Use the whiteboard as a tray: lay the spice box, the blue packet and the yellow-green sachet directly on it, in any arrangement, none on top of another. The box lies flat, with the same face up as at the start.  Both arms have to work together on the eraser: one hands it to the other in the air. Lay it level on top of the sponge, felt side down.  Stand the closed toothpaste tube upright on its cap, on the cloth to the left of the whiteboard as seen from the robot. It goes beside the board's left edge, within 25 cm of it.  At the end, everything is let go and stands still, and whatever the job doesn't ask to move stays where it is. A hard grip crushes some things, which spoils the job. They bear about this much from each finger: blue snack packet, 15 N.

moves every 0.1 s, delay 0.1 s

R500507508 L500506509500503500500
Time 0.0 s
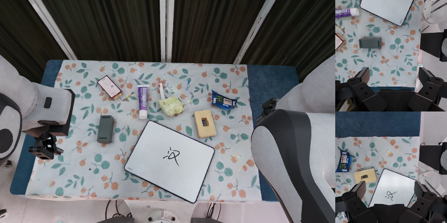C567 R563636289500600500495500400085e559551173 L434635291500600499500499400085e434551175

R499515516500502500500 L501513517500505500500
R499523525500503500500 L501520526500507500500
R498524527500503500500 L501520529500508500500
R499523527500503500500 L500519529500508500500
R499523526500503500500 L500519528500508500500
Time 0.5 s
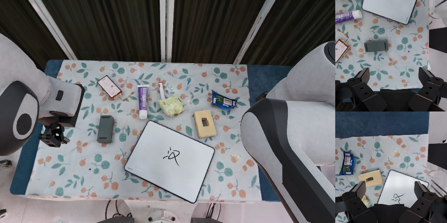C567 R563646300500600500491500400085e559547186 L435644303500600500487500401085e434547188

R499523527500503500500 L500520528500508500500
R499523527500504500500 L500520528500508500500
R499523527500504500500 L501520529500508500500
R499524527 L501520530500508500500
R499524527500503500500 L501520529500508500500
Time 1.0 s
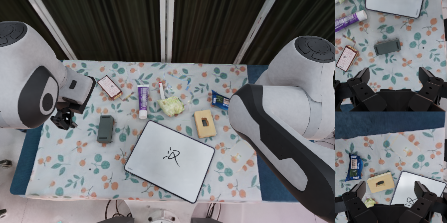C567 R562659313500600500485500401085e559544206 L435655317500600500472500404085e434544208

R499523527500504500500 L500519528500508500500
R499523527500503500500 L501520528500508500500
R499523527500503500500 L501520529500508500500
R499524527500503500500 L501520529500508499500
R499524527500503500500 L501520529500508499500
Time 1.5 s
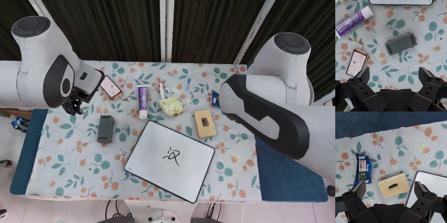C567 R562671327500600500479500402085e560546226 L436665331500600500458500409085e435546227

R499524527500503500500 L501520529500508499500
R500523527500503500500 L502520529500508500500
R500523527500503500500 L502520529500508500500
R500523527500503500500 L501520529500508500500
R499523527500503500500 L501520529500508500500
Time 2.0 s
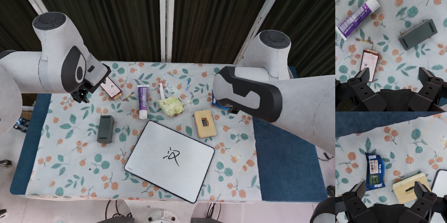C567 R562684340499600500474500403085e560553244 L437676346500600500444500417085e436552244

R499523527500503499500 L501521529500508499500
R499521524500503499500 L502521529500508499500
R500518520 L501519527500508499500
R501510511 L501512517500505500500
R501503504 L501509514500504500500
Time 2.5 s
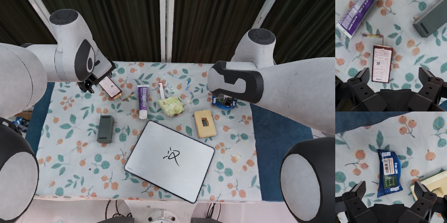C567 R562693351500600500470500405085e561560256 L437686359500600500434500425085e437560258

L501509514500504500500
L501512516500504500500
L500510512499503500500
L500505509500503500500
L500504508
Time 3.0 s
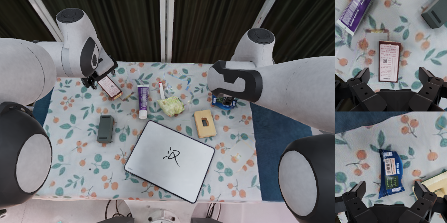C567 R562693351500600500470500404085e561560257 L438689364500600500429500430085e437565264

L500506507500502500500
L500507507
L500504507500502500500
L500504506
L501504505
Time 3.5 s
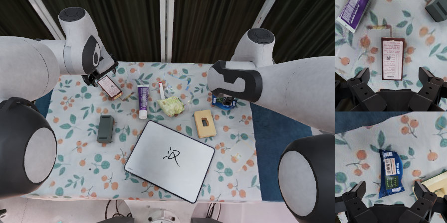C567 R562693351500600500470500404085e560560257 L438692367500600501427500432085e436567266

L500503503
hold
hold
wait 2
R500511500500501500491 L501511499500501500493
R499522500500501500491 L501522499500501500493
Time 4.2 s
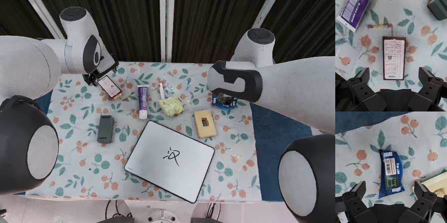C567 R562694351500600500470500405082e560562258 L438693368500600500426500432082e436569268

R499533501500500500494 L501534499
R499536502 L500536500
R500530502 L500530500
R500527502 L500525501
R500514502501500500474 L500513502500501500460
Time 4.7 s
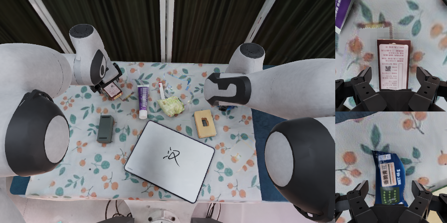C567 R561710350500600499470499405076e560567265 L438710367500600500426500433078e436575273

R500505503501500500474 L499504502500501500460
R500498502500500500478 L499498501500500500460
R500499500500500500487 L500499499500500500460
L501500499500500500460
L500502499500500500460
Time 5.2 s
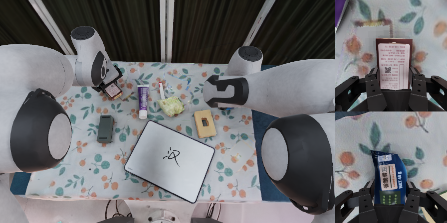C567 R561711351500600500470500405050e560569266 L438710368500600500426500433047e436576274

L500501499500500500460
L500501499500500500460
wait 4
R500492500 L500493499
R500484500 L500485499
R500474500 L500474500
R500469499 L500469500
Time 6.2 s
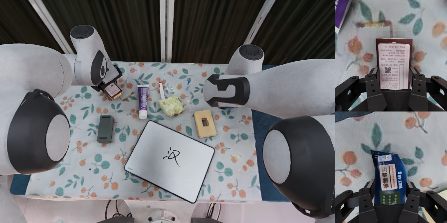C567 R561706351500600500470500405050e560567264 L438706368500600500426500433047e436574273

R500471499 L500471499
R500473499 L499474499
R500484499 L499484499
R500494499 L499494499
hold
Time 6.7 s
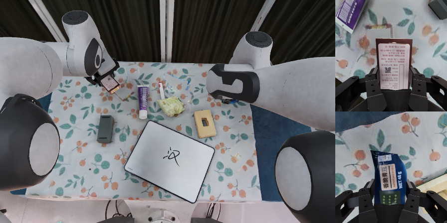C567 R561696351500600500470500405050e560562258 L438696367500600500426500433047e436569268

hold
R500497501 L500497502
R500497500 L500497501
L500498500
hold
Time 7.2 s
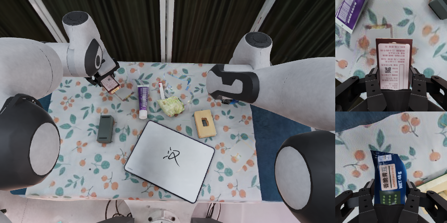C567 R561696351501600500470500405050e560561257 L438696367500600500426500433047e436568267

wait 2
R494500491500501501500 L505499491500499500490
R489500482 L511500481500497500490
R483500474500502500500 L516500472501496500490
R482499472 L518500470501496500490
R482500471500502500500 L517500470500496500490
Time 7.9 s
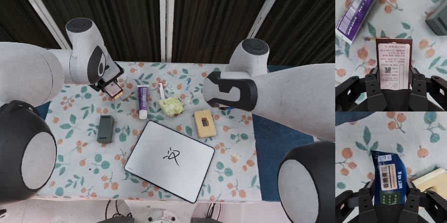C567 R555696341500600499468499405050e559558253 L444696358500600500429500429047e438564263

R484500471 L516499470500496500490
R483500471501502500500 L517499471501496500490
R482499471 L517500470501496500490
R482499471501502500500 L517500470501496500490
R483500471 L517500470500496500490
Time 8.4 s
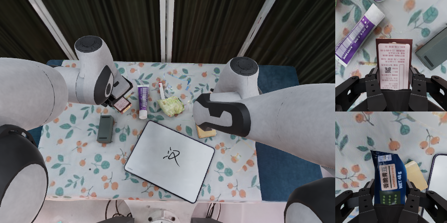C567 R546696326499600500465499406050e556553244 L452696342500600500435500424047e440557254

R483500472500502499500 L517499470500496500490
R483500471 L517500471501496500490
R483499471500502500500 L517500471501496500490
R483499471 L516500470501495500490
R483500471501502500500 L516499470500495500490
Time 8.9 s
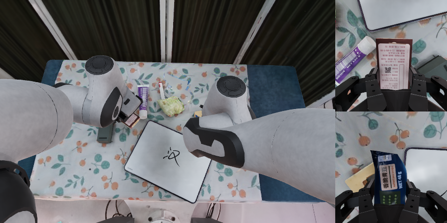C567 R537696311500600499462499408050e554549235 L461696326500600500441500419047e442552245

R481500472 L517499471501496500490
R482501472501502500500 L517500470500496500490
R484502473 L517500471501496500490
R487508479 L517499471500496500490
R489514483500501500500 L518499471501496500490
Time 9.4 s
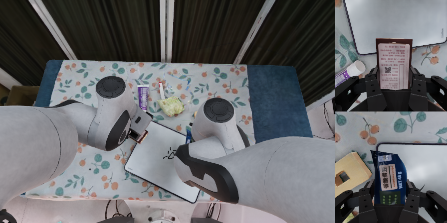C567 R529697297500600500460500408050e553547229 L470695310500600500447500415047e443549236

R495511494 L517499470500495500490
R498505500 L517500470501495500490
R500499503 L517500470501496500490
L518500471501496500490
L517504472500496500490
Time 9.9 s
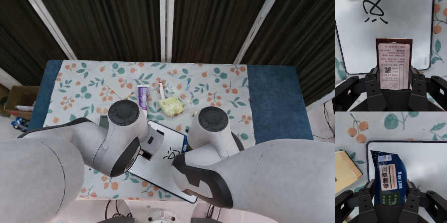C567 R527700295500600500459500409050e552548231 L478695294500600500454500411047e444547229

L515508474500496499490
L510508484
L506512491
L504515497500499500490
L505518495
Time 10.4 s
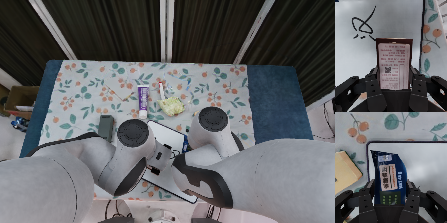C567 R527700295500600500459500409050e552548231 L483700286500600500457500410047e446547228

L505513496500499500490
L503509499
L501509501
L500510502
L500509502
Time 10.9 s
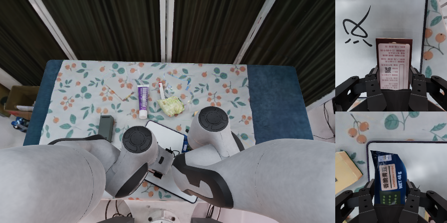C567 R527700296500600500459500409050e552548231 L484706284500600500458500409047e449549234

L501507502
L501507501
L501507501
L500504502
L500501502
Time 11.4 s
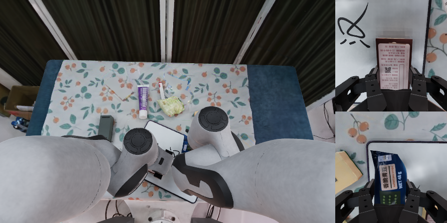C567 R527700295500600500459500409050e552548231 L484709284500600500458500409047e451551238

hold
hold
hold
R500507500 L500500501501500500527
R500515500 L500500501501500500527
R500520501 L500500500500499500527
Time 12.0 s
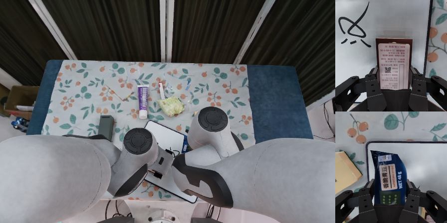C567 R527702295500600499459499409050e551548233 L484709285500600501458501409054e450550237

R500520501 L500499500500500500520
R500514501 L500489500500500500510
R500512501 L500479500
R500506501 L497469501499501500500
R500502501 L495467502499503499500
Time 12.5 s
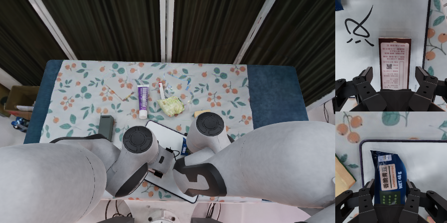C567 R527710295500600499459499409050e549552241 L484702285500600501458500409074e448548232

R500499500500500500520 L490472509497507498500
R500499500500500500520 L484478515496511497500
R500499500500500500516 L479489522494513497500
R500499500500500500508 L478496524494514497500
R500489500 L479500523494515496511
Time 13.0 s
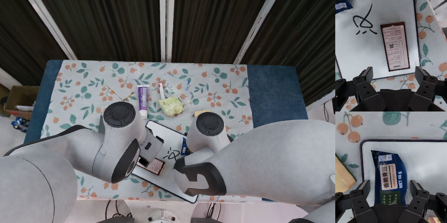C567 R527710295500600499459499409070e550551239 L475692293503600493440496420074e442546225

R500479500 L479500525494516496511
R499469502500499500500 L478499525494516496508
R499468504500498500500 L479499525494515496500
R496474514500493500500 L479500524494515496500
R493480522500490500500 L478499524494515496500
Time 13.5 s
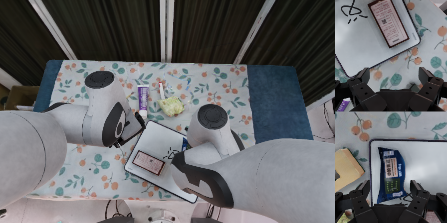C567 R526696298500600500464500407071e552548231 L464692306506598481419494441085e441548236

R489491529499488500500 L478499525495515497500
R489498531499486500500 L477499525495516497500
R489502532499486500515 L478500524494516497500
R490502532500486500515 L478499524494515497500
R489500532500486500511 L478499525494515497500
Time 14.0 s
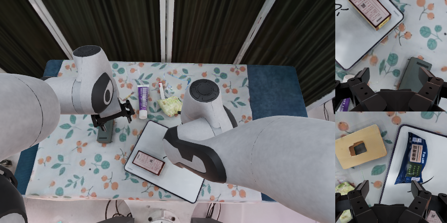C567 R521693314500600500488500401083e551550237 L453692319505595470405495468085e440554248

R489501532500486500500 L478498525494516496500
R489501532499486500500 L478499525494515496500
R490501532500486500500 L477499525494515497500
R489501532500486500500 L480499521495513498500
R489501530500487500500 L484499518496511498500
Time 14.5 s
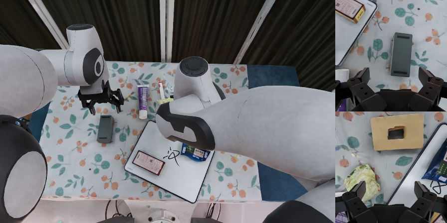C567 R516693330500600500514500401085e549555247 L442691331501592460400499495085e438561259

R493502519499493500500 L491499510498507499500
R495501516499494500500 L496499503
R496501515500492500500
R494500519500493500500
R496502514500495500500
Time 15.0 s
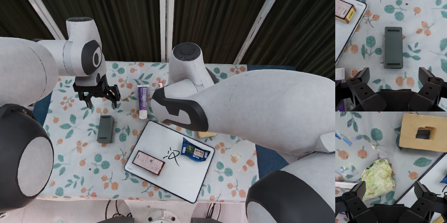C567 R512693340500600500528500404085e548559253 L440691334500591458400500501085e438563262

R497501510500495500500
R497501508500496500500
R498501508500497500500
R498501508500497500500
R498501507500497500500
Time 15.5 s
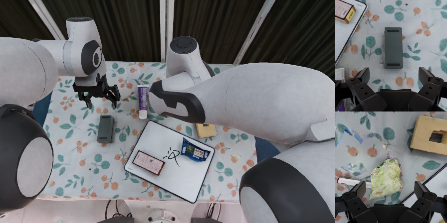C567 R511693344500600500535500406085e548561256 L439691333499591458400500501085e438563262

R498500508500497500500
R498501506
R499501503
hold
hold
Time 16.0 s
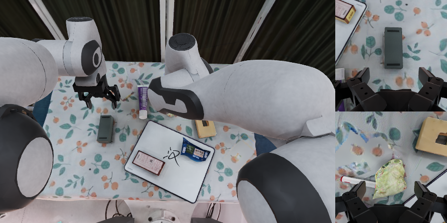C567 R510693346500600500537500407085e547562258 L439691333499591458400500501085e438563262

hold
hold
hold
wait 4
R499508500500499500500 L500507496500500500489
R499516500 L500514492500500500489
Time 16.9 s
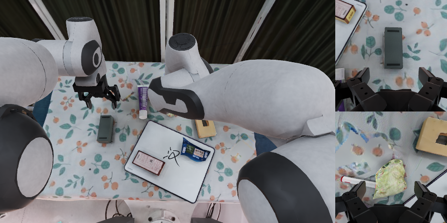C567 R510694346500600500537500407085e547564259 L439691333499591458400500501081e438564262

R498525501 L500523488500500500493
R498527501500499500500 L500526488
R498526501 L500525489
R498524501 L500524490
R500521502 L500521492
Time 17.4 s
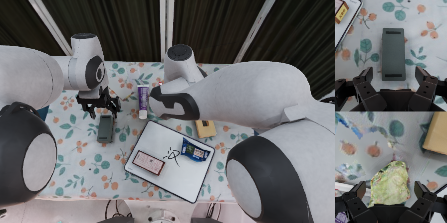C567 R509707346500600499539499408085e546569264 L439703326499591458400500501074e438565264

R501520501 L500520493
R501511501501500500460 L500511497500500499460
R500503501501499500460 L500504500500500499460
R500497501500500500460 L501499502500500499460
R501498500500500499460 L501499501500500499460
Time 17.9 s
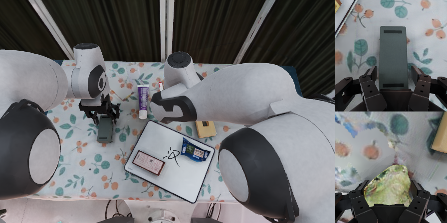C567 R509712346500600500539500408062e545572267 L439708324499591458400500502050e438567266

R500500499500500500460 L501500500500500500460
R500500500500500500460 L500501500500500500460
R500500500500500500460 L500501500500500500460
R500500500500500500460 L500500501500500500460
R500500500500500500460
